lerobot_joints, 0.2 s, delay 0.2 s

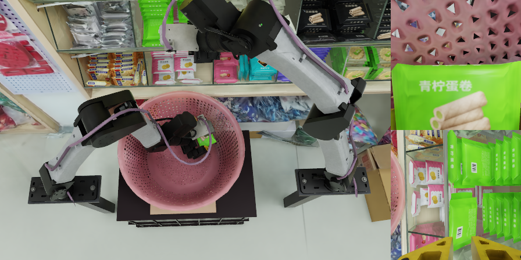R joints 59 120 147 -77 14 -43, 285 4 340, 52 40 -75, 82 1 57, 13. L joints -64 135 53 32 2 6, 193 -13 -96, 25 -60 -76, -94 -34 -5, 89. Camera -173 -3 979, 34 1 -94, -3 -100 -2
{"right_j1.pos": 59.3, "right_j2.pos": 120.3, "right_j3.pos": 146.7, "right_j4.pos": -77.4, "right_j5.pos": 13.8, "right_j6.pos": -43.5, "right_grip.pos": 14, "left_j1.pos": -64.1, "left_j2.pos": 134.6, "left_j3.pos": 53.0, "left_j4.pos": 32.5, "left_j5.pos": 1.9, "left_j6.pos": 6.2, "left_grip.pos": 95}

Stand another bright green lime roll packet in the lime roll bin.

{"right_j1.pos": 59.3, "right_j2.pos": 120.3, "right_j3.pos": 146.7, "right_j4.pos": -77.4, "right_j5.pos": 13.8, "right_j6.pos": -43.5, "right_grip.pos": 14, "left_j1.pos": -64.1, "left_j2.pos": 134.9, "left_j3.pos": 54.0, "left_j4.pos": 31.7, "left_j5.pos": 1.9, "left_j6.pos": 6.3, "left_grip.pos": 85}
